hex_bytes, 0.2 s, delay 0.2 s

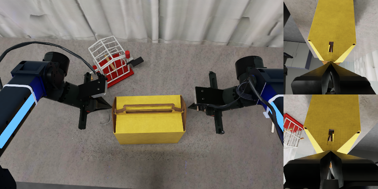R 139 624 220, -70 71 5, 2 10 -100, 0. L -113 623 223, 72 69 -5, -2 10 99, 0. Camera 873, -2 92 39, 100 2 0

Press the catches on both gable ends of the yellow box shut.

8447DD7F27A87FC83AFFF8467DA7F17CE804846FFF
